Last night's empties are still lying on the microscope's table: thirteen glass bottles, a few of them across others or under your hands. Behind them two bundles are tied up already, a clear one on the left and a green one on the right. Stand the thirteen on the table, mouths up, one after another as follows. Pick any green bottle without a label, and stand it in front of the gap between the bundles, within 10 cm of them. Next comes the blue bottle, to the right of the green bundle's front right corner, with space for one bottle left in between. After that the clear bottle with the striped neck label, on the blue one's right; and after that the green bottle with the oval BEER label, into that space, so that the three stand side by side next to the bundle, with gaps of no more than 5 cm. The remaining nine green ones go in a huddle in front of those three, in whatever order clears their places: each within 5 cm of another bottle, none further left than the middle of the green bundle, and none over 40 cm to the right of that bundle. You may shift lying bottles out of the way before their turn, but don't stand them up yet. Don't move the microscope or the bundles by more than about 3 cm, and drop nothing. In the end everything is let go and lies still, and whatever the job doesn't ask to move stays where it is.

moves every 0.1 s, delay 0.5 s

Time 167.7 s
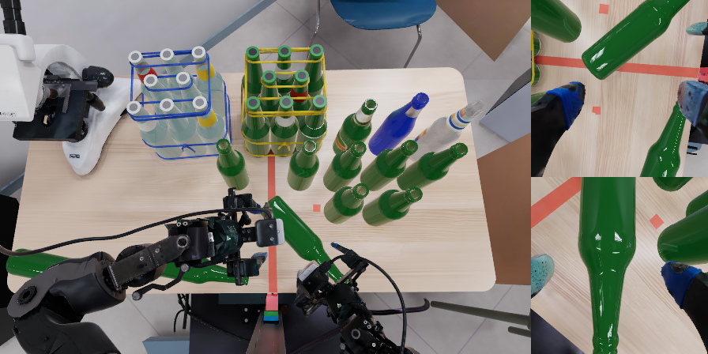C576 R528700252470571564569470566092e580633192 L495671262547587514509511401074e423627231

L480510488499502506500
L473512486500503509500
L466515482500504512500
L480509487500502507500
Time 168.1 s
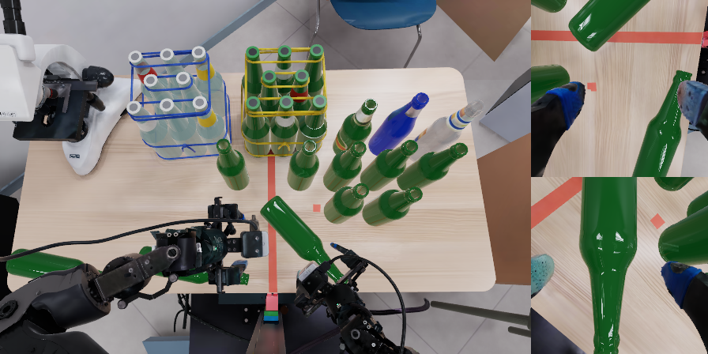C576 R527700252470571563568470566092e580633192 L486676258537592514504514401074e419623226

L480508487499502506500
L473510485500504509500
L466514481500504512500e493490481
L481509486500502506500e496495486
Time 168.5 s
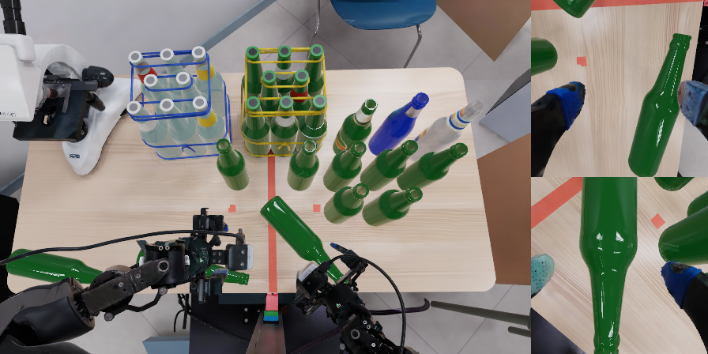C576 R527700252470571563568470567092e580634192 L476680253527595514498515401074e416620221

L483510488500502505500
L480512490501503507500
L479513487499502508500
L483511489500501506500
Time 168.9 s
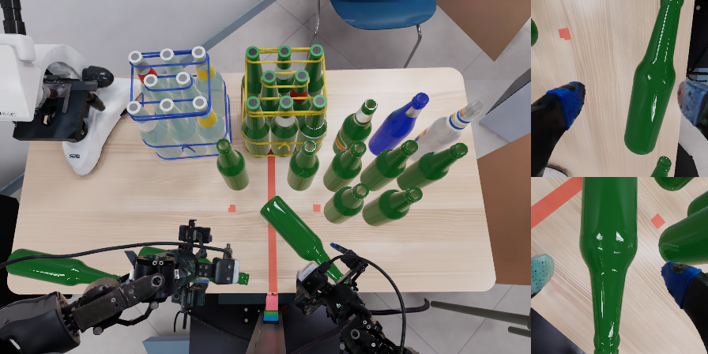C576 R527700252470571563568470567092e580634192 L466684248516598513491515402074e414616217

L489507494500500503500
L492508496499500502500
L494510499500500503500
L495510498
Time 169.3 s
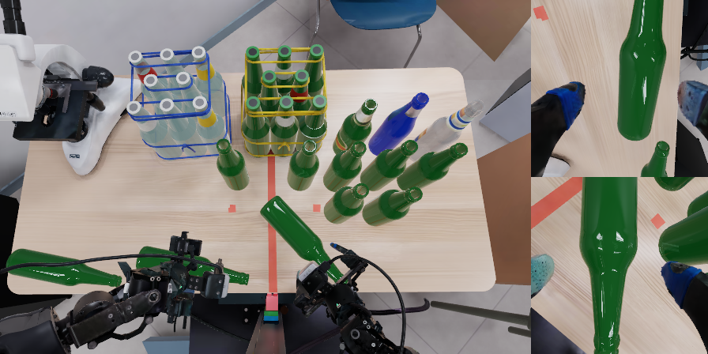C576 R527700252470571563568470567092e580634192 L460688244509599514485515402074e413614213

L497509498e502507495
L496508499500500501500e501507494
L497508498500500501500
L498508498500501501500
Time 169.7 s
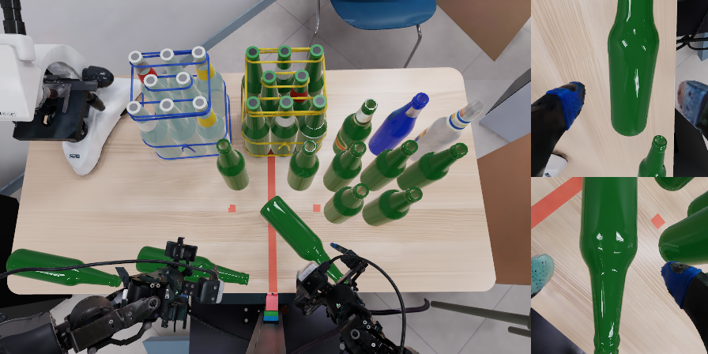C576 R527700252470571563568470567092e580634192 L457691243505599514483515403074e413614212

L498506499
L498503499
L499502499
hold
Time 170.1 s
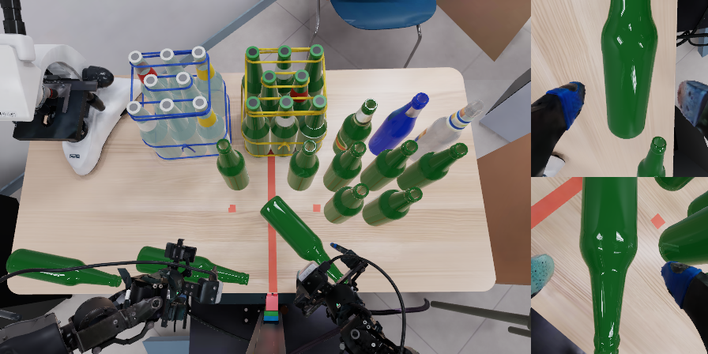C576 R527700252470571563568470567092e580634192 L456695242504599514483515403074e413616211

hold
hold
hold
hold
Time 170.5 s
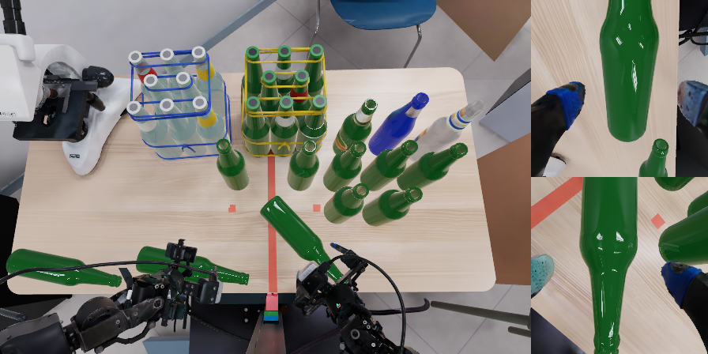C576 R527700252470571563568470567092e580634192 L455696242504599515482515403074e414617211

hold
R496510509
R493518516
R493518518
R496511512
R497509509
R496509509
R496508509
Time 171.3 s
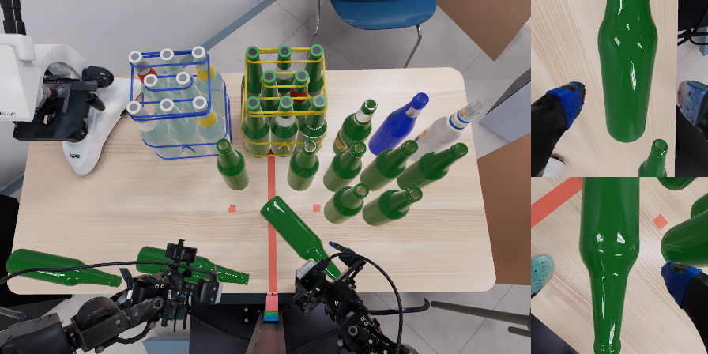C576 R526704255470572563568470567092e578636193 L455696242504599514482515403074e414617211

R497506507
R498506506
R497506505
R497505505
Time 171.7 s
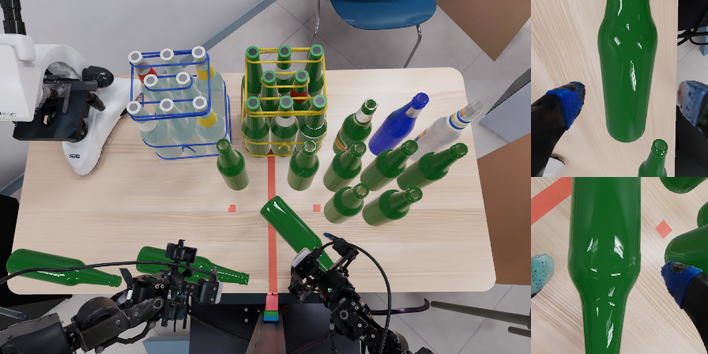C576 R525709259470572563568470567092e574641196 L455696242504599514482515403074e414617211

R497504505
R498503504
R498501502
R499500501
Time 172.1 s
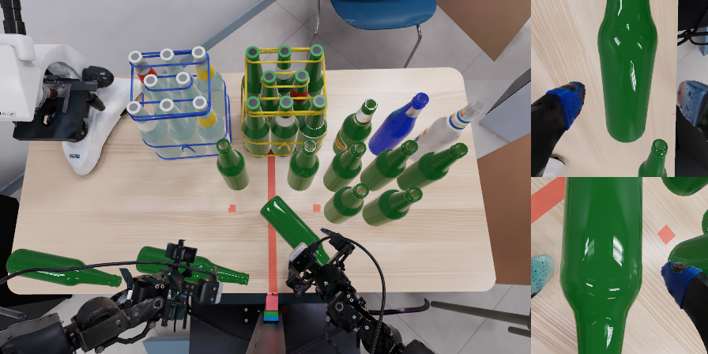C576 R524711261471572563568470567092e571643198 L455696242504599514482515403074e414617211

hold
hold
hold
R500500500500500500460
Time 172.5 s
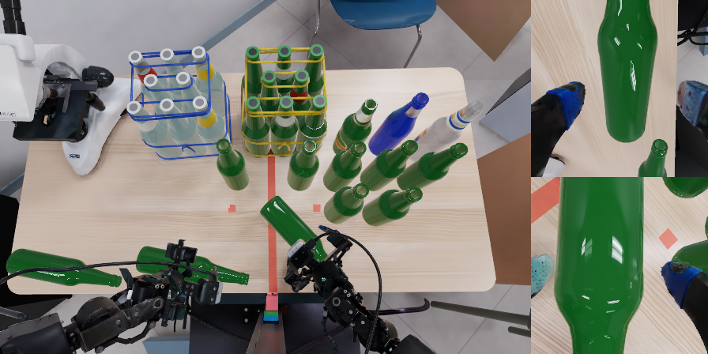C576 R523713263471572563568470566092e570644199 L455696242504599514482515403074e414617211

R500500500500500500460
R500500500500500500460
R500500500501500500460
R500500501501500500460
R500500500500500500460
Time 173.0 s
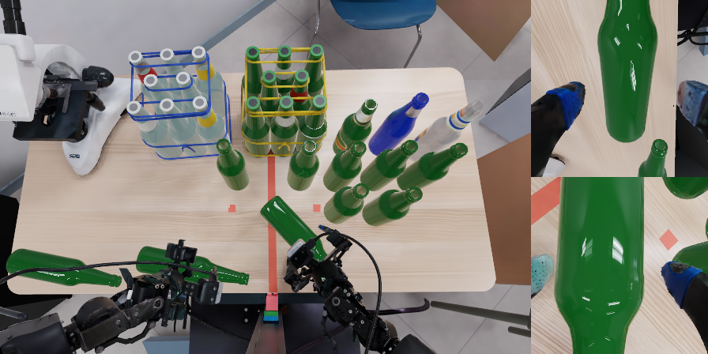C576 R523713263470572563568470567079e570644199 L455696242504599514482515403074e414617211

R503485496501498497490
R506469492501496494490
R507467494504492491490
R504471499506488490490
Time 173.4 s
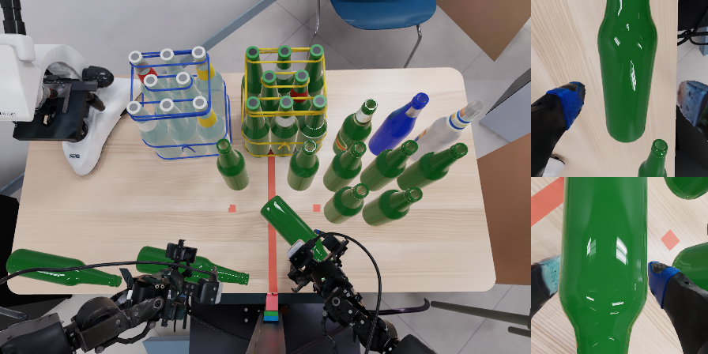C576 R522713263470572563568470567065e571643199 L455696242504599514482515403074e414617211

R501482502505492494490
R498492501503497499490
R496495502
R497495503
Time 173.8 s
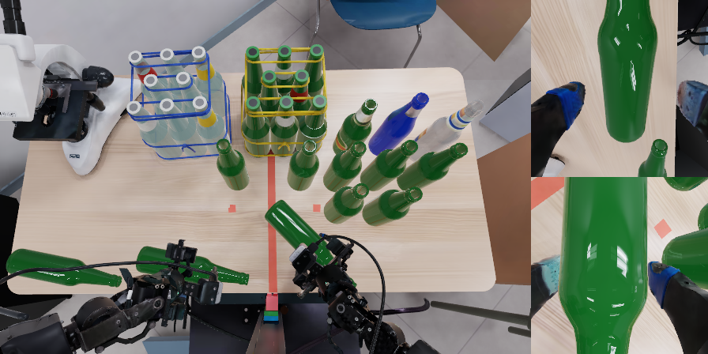C576 R526707259475575561561464571065e575640198 L455696242504599514482515403074e414617211

R497495503
R497495503
R497496503
R498497502
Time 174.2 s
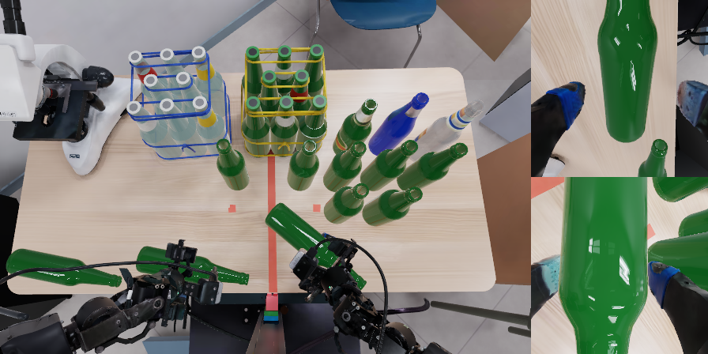C576 R527704259475575561553458574065e578638198 L455696242504599514482515403074e414617211

R499498501
R499498501
hold
hold
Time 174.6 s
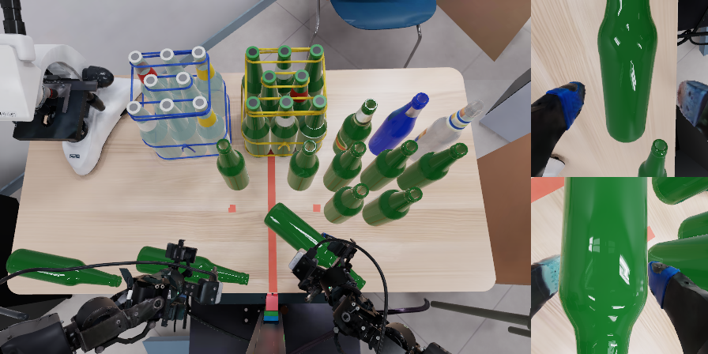C576 R527703259474574562553458573065e578638198 L455696242504599514482515403074e414617211

hold
R505496499501495494490
R510491498502491488490
R512489497503489485490
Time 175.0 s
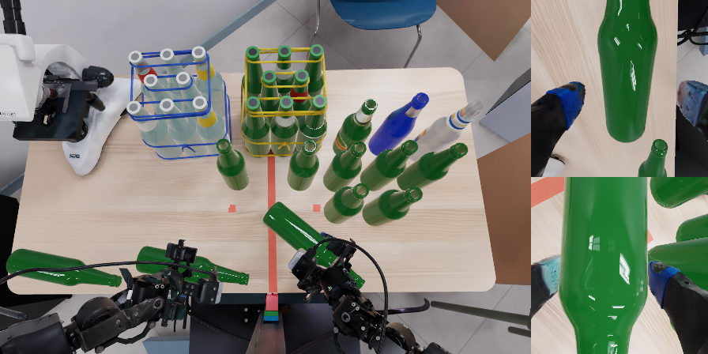C576 R526702260474574562554458573065e579637199 L455696242504599514482515403074e414617211

R511489498503488485490
R512490498503488485490
R514490499503489485490
R514490499503490485490
R513490500504489485490
R514491500504489485490
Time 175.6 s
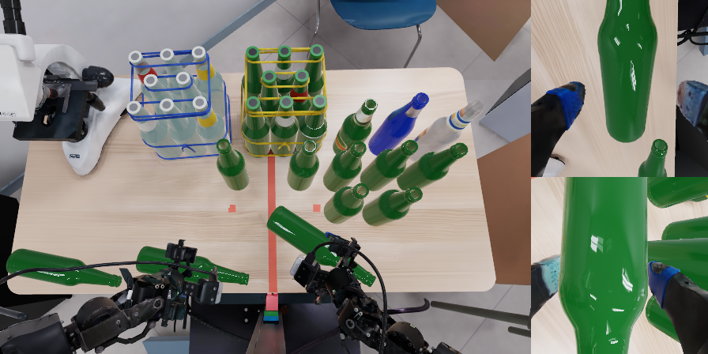C576 R531698259478576562533446577065e582634200 L455696242504599514482515403074e414617211

R515491499503490484490
R516491499503490484490
R515490500504490484490
R516491500504490483490
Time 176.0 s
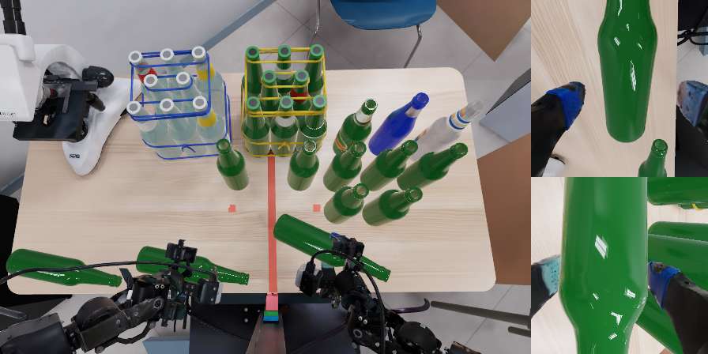C576 R536694258483576563508437578065e586630202 L455696242504599514482515403074e414617211

R516491500504490483490
R517491500503491484490
R518491501504491484490
R518490502504490483490
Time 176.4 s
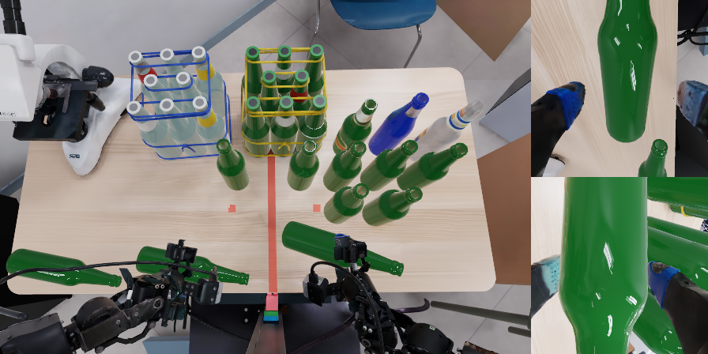C576 R540691257489576564481435573065e589625204 L455696242504599514482515403074e414617211

R518491501504491482490
R518491501504491482490
R518491501504491483490
R519491502504491482490
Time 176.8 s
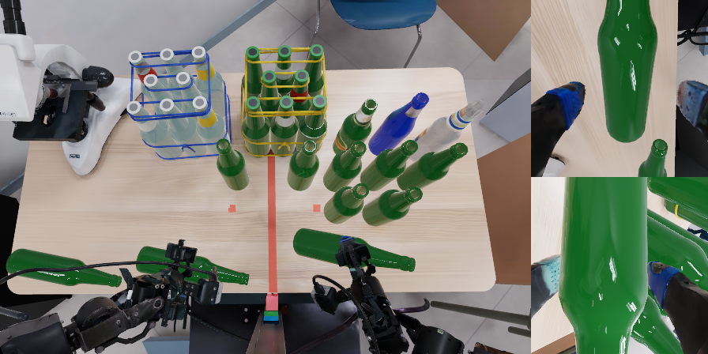C576 R545687257494574567457438565065e592621206 L455696242504599514482515403074e414617211

R520492502504491482490
R520493502503491482490
R521494503503491482490
R520495504503490482490
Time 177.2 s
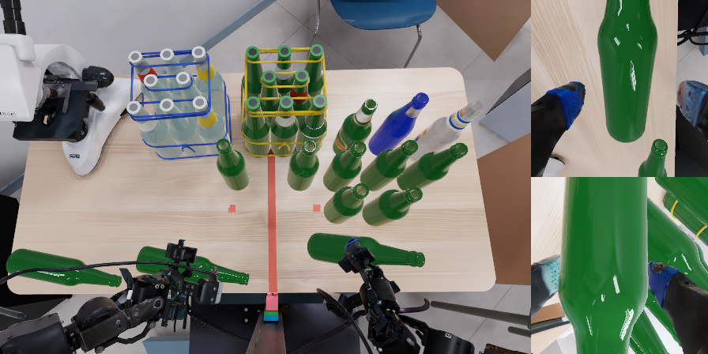C576 R551684257499572569434447554065e594616207 L455696242504599514482515403074e414617211

R521496505503490482490
R522497506502490481490
R522497507502490481490
R521498509501490482490
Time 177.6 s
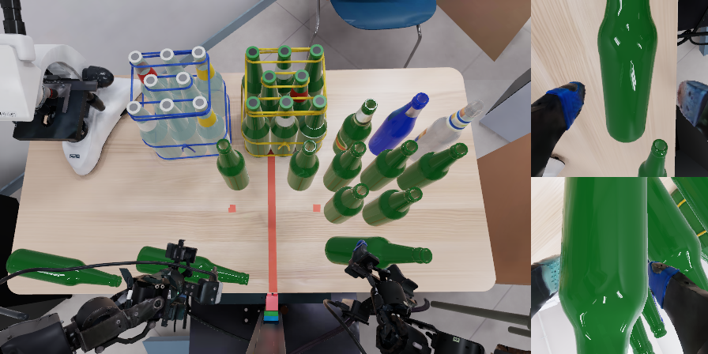C576 R556682257504570572417463541065e595612209 L455696242504599514482515403074e414617211

R521500510501490482490
R516498509502495488490
R511501507503499493490
R507504506503499495490
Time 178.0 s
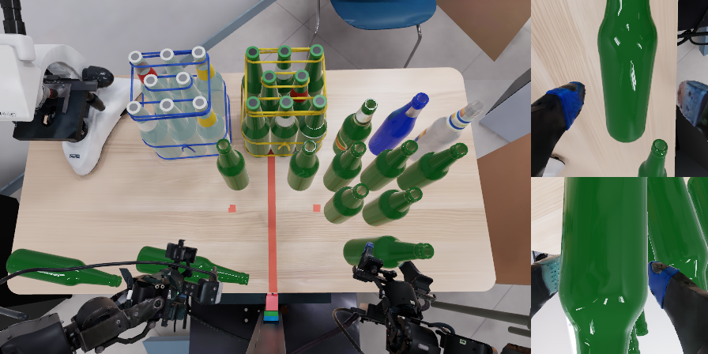C576 R562682257508568573405482527065e596609210 L455696242504599514482515403074e414617211

R507506506503499495490
R508505506502500495490
R508503506503500495490
R507503507503499496490
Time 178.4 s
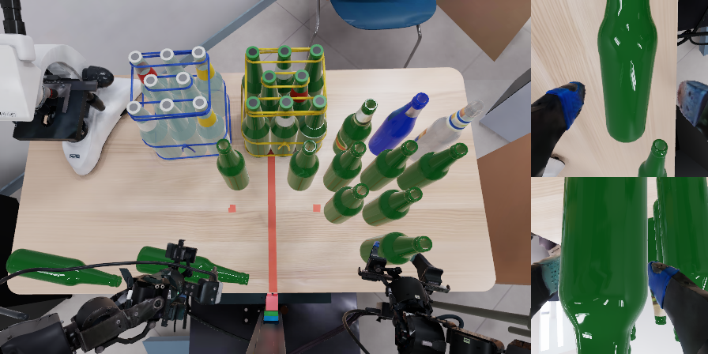C576 R566683259510568572402496518065e596608211 L455696242504599514482515403074e414617211

R507503506503499496490e499504506
R507501506503500496490e500502506
R506500504502500497490
R506500503502501498490
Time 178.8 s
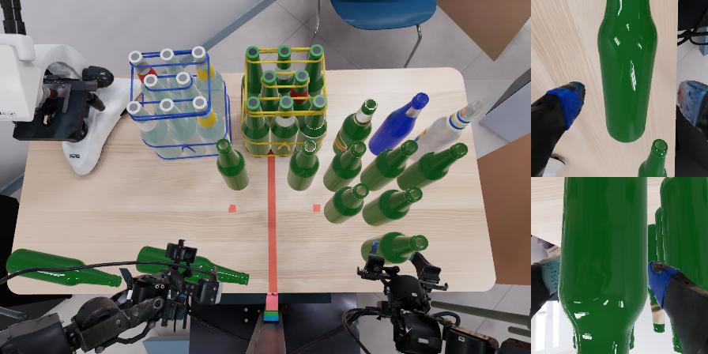C576 R567687259511568572401499516065e596611211 L455696242504599514482515403074e414617211

R507500503502501498490
R506500502502501497490
R506500502501501497490
R506500501
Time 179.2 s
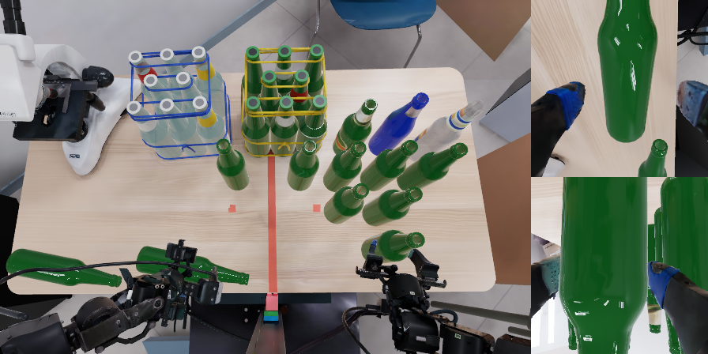C576 R566687261510567573401500514065e596612212 L455696242504599514482515403074e414617211

R505500501
R504500500
R503500500
R503500500
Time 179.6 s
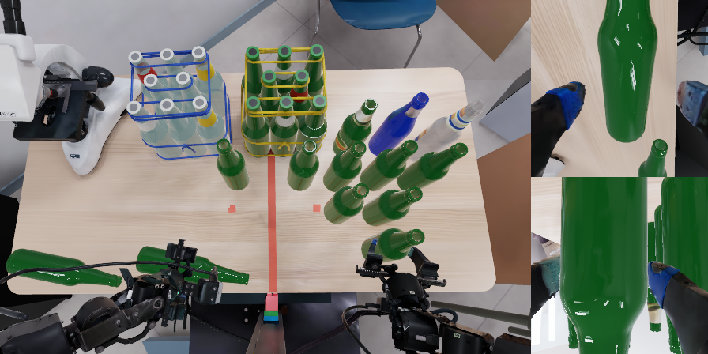C576 R566687261510566574401500514065e595612212 L455696242504599514482515403074e414617211

hold
hold
hold
R501500500500500500529 L500500500500500501518
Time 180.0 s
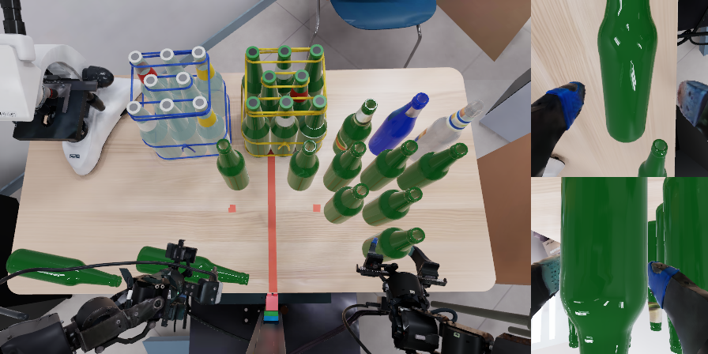C576 R567687261511566575401500514065e595612212 L455696242504599514482515403074e414617211

R501500500500500500529 L500500500500500501518
R499500500500500501523 L500500500500500500510
R495500500500500502506
R495500500
R496500500
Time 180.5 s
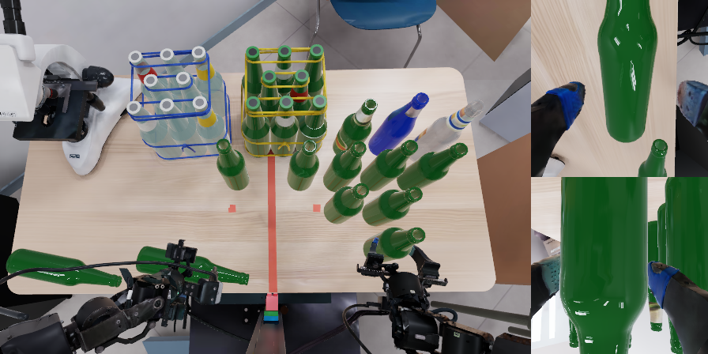C576 R568687261512565575401502515069e595612212 L455696242503599515482515403082e414617211

R497500500
R497490489
R495481479
R495486476499502504500 L500514502
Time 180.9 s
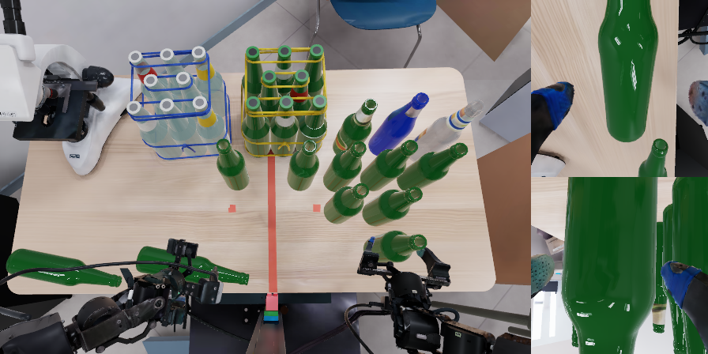C576 R569687261513565574401503515092e596611212 L455696242503599515482515403091e414618211

R494494478498504507500 L500529504
R496498484498504506500 L500528502
R495504487498506509500 L499529503
R493508489497508513500 L501533505
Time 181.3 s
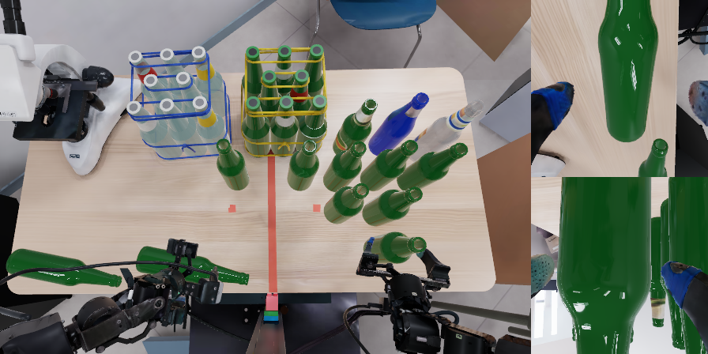C576 R568683259513564576401502516092e596610212 L455696242503599515482515403091e414619211

R495507492497506509500 L500525503
R495508493497506509500 L499510500
R492511492496509513500 L499502501
R492513492495509515500
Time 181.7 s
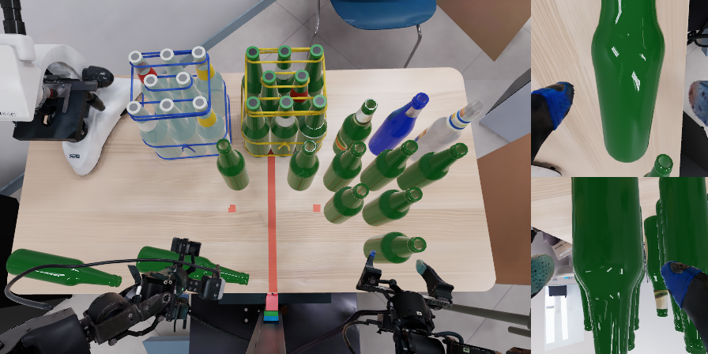C576 R566682253511567574403492522092e597607211 L455707244503599515482515403091e416624212

R493512493494509516500 Le501503495
R495511494494509515500 Le501503495
R495510494495508515500
R496510494495508515500
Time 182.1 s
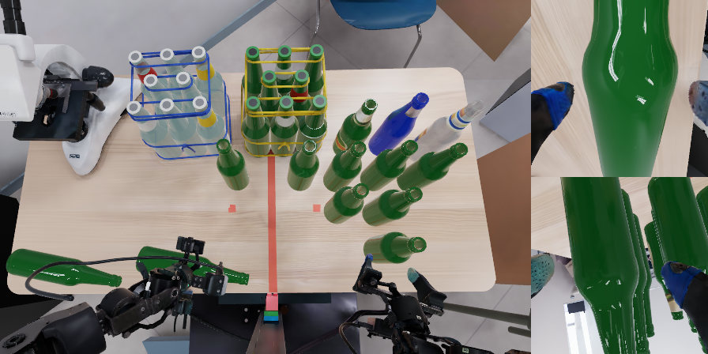C576 R563685249507572569409477534092e596608211 L455713244503599514482514403091e419628213

R497510493494508515500
R498508493494508515500
R499507493495508514500
R500506493495508514500
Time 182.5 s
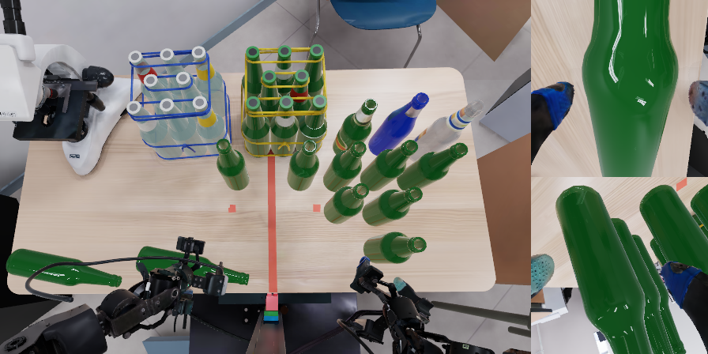C576 R560690246498578562422460548092e596608211 L455713244503599514482515403091e419629212

R500506492494508515500
R501504492495507515500
R502503492495507515500
R503503491495508515500
